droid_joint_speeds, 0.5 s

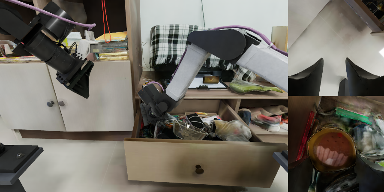R joints 55 152 88 20 35 24, 381 3 -125, 80 16 -58, 24 -97 8, 64. L joints -47 58 36 -27 -8 3, 195 226 111, 54 -39 -75, -69 -71 -13, 39. Camera -244 -9 289, 91 8 -41, 7 -100 -4

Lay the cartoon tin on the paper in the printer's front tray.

[0.06, -0.49, -0.32, -0.12, 0.06, 0.07, 0.73, 0.00, 0.00, 0.00, 0.00, 0.00, 0.00, 0.54]
